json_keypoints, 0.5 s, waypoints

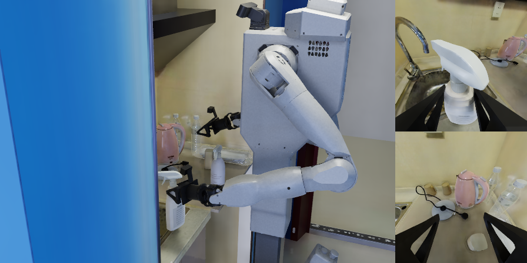R 440 -256 236, 92 -3 -38, -3 -100 -1, 89. L 327 343 200, 94 -28 -21, -28 -96 1, 55. Camera -316 1677 984, 35 -87 -34, -93 -38 0
{"right": {"points": [329.4, -253.1, 281.8, 442.1, -201.6, 236.6, 438.4, -310.8, 235.1]}, "left": {"points": [214.6, 376.8, 225.1, 316.6, 307.7, 200.5, 337.7, 379.2, 200.1]}}

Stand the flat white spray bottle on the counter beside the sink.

{"right": {"points": [329.4, -253.3, 281.8, 442.0, -201.8, 236.5, 438.4, -311.0, 235.1]}, "left": {"points": [197.2, 427.7, 223.0, 310.0, 391.2, 197.4, 315.7, 425.5, 197.1]}}
